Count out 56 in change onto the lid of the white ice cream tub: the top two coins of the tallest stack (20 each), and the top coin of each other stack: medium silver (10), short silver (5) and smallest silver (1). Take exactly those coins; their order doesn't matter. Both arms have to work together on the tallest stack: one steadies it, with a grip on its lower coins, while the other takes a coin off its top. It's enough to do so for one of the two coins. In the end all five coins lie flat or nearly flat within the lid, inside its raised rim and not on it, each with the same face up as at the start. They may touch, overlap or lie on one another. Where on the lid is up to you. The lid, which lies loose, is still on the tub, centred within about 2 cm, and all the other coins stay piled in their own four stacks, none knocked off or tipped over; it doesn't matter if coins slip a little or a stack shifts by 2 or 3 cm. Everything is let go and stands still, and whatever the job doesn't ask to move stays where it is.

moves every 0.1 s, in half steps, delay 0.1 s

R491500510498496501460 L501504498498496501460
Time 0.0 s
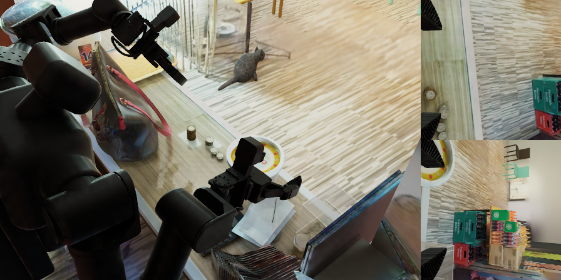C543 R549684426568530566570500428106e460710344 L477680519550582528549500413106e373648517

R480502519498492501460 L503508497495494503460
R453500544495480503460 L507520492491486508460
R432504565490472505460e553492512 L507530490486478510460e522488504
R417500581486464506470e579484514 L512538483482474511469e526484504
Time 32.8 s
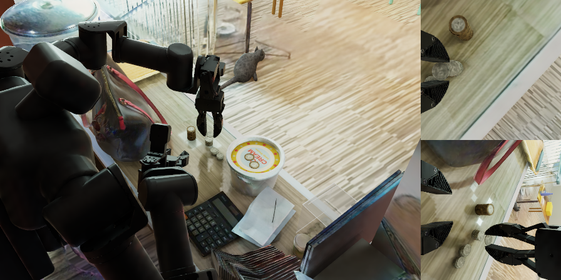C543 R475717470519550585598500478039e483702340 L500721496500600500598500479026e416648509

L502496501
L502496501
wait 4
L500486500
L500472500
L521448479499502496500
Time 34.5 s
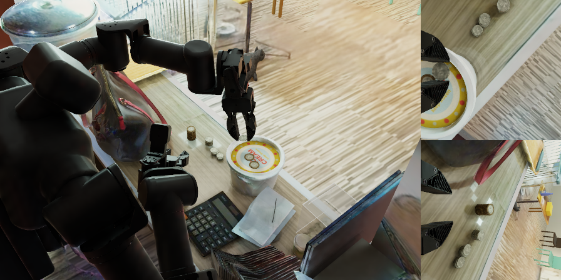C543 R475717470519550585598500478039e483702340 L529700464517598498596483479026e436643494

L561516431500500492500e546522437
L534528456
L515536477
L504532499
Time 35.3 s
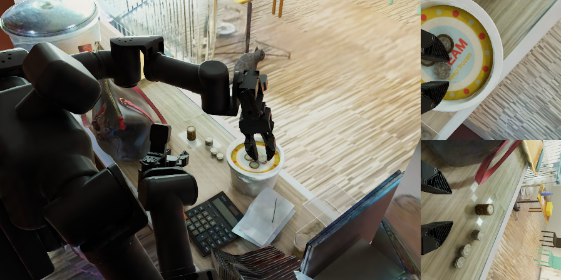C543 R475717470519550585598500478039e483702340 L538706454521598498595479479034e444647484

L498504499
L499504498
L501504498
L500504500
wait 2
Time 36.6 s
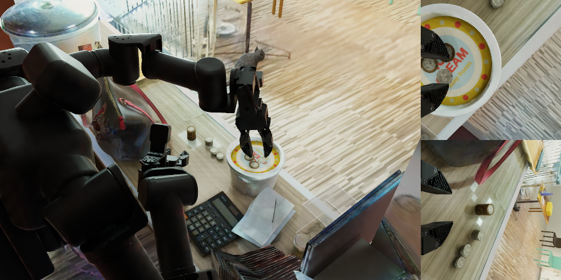C543 R475717470519550585598500478039e483702340 L531703460518598498598482488035e439646490

L405482586498462506500
L408502583496456507500
L415520574495454509500
L436540552495452511500
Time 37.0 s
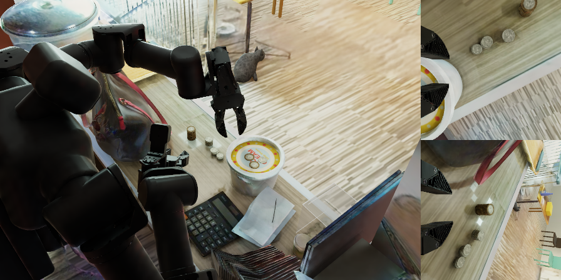C543 R475717470519550585598500478039e483702340 L513702478513599501597487520035e429647501

L454550536496450513500
L466562521496450513500
L475564520497452511500
L481560513497458510500
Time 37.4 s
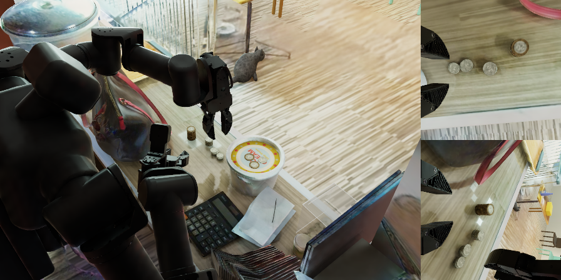C543 R475717470519550585598500478039e483702340 L505714484504600501584496555035e428650501

L486552510497464510500
L490550505496480505500
L493552504498492501500
L496540501
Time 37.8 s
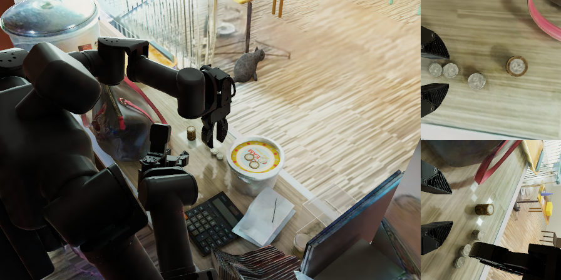C543 R475717470519550585598500478039e483702340 L503725486500600500574500568035e430656498

L498526499
L502510499
L501502498
hold
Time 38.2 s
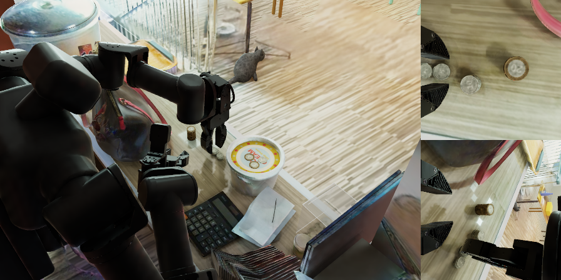C543 R475717470519550585598500478039e483702340 L503728486500600500573500568035e429659497

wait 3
L502502501
L502508501
L500512500
L498508499
hold
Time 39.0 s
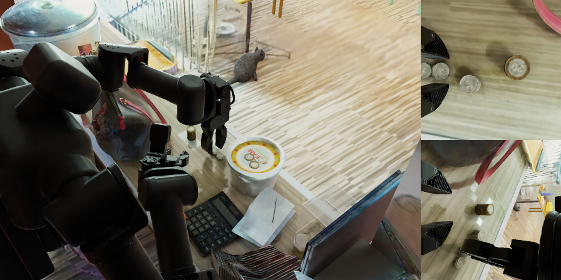C543 R475717470519550585598500478039e483702340 L503730486500600500573500568035e429659497

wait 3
L500502500
hold
L500502500500500500487
L500500500500500500487
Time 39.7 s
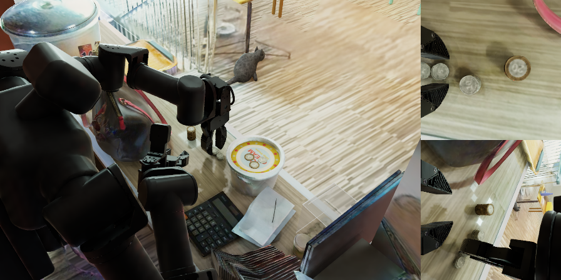C543 R475717470519550585598500478039e483702340 L503730486500600500573500568032e429660497

L500500500500500500490
hold
hold
hold
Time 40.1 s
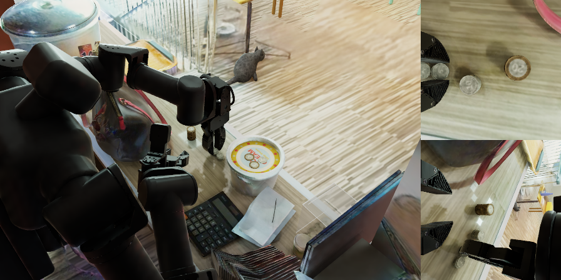C543 R475717470519550585598500478039e483702340 L503730486500600499573500568024e429659497

hold
L500494500
L500488500
L502474501
L501462502
L501468502
L501478502
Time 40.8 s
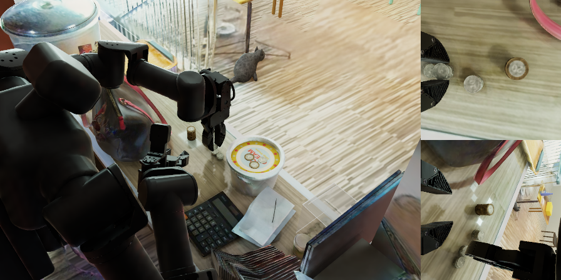C543 R475717470519550585598500478039e483702340 L503724486500600499573500568024e429657498

L498490499
L500496500
hold
hold
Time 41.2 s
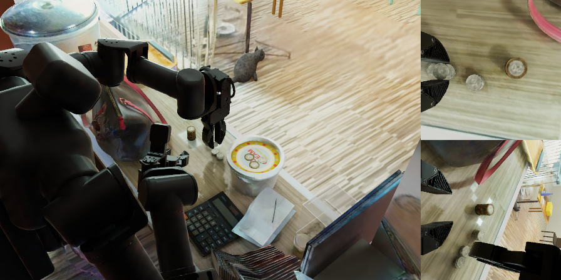C543 R475717470519550585598500478039e483702340 L503723486500600500573500568024e429655498

L499484502
L499470502
L508448494502510499500
L512434487502520499500
L526426477501534496500
